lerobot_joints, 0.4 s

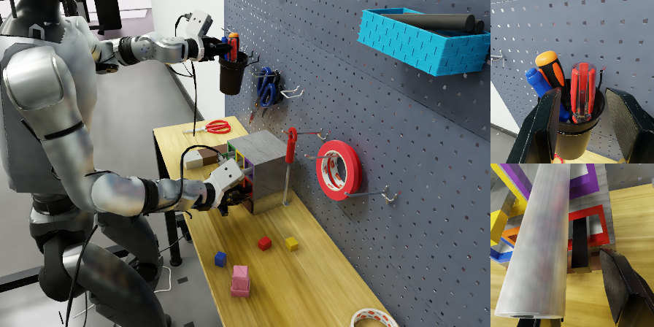R joints -25 -9 37 32 43 -6 -6, 325 -17 60, 82 40 -41, 27 -90 -35, 25. L joints -21 60 -5 -27 -65 26 65, 347 287 317, 85 51 -11, 50 -86 -12, 38. Camera 162 -711 605, 20 81 -55, 97 -24 0
{"right_j1.pos": -25.2, "right_j2.pos": -9.0, "right_j3.pos": 36.7, "right_j4.pos": 31.9, "right_j5.pos": 42.7, "right_j6.pos": -6.4, "right_j7.pos": -5.9, "right_grip.pos": 31, "left_j1.pos": -21.2, "left_j2.pos": 60.5, "left_j3.pos": -5.4, "left_j4.pos": -27.1, "left_j5.pos": -64.9, "left_j6.pos": 26.1, "left_j7.pos": 64.6, "left_grip.pos": 46}

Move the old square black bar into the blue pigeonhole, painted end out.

{"right_j1.pos": -23.8, "right_j2.pos": -9.8, "right_j3.pos": 36.8, "right_j4.pos": 29.6, "right_j5.pos": 42.6, "right_j6.pos": -6.1, "right_j7.pos": -6.2, "right_grip.pos": 0, "left_j1.pos": -11.6, "left_j2.pos": 64.4, "left_j3.pos": 2.7, "left_j4.pos": -35.1, "left_j5.pos": -73.7, "left_j6.pos": 25.0, "left_j7.pos": 57.0, "left_grip.pos": 47}
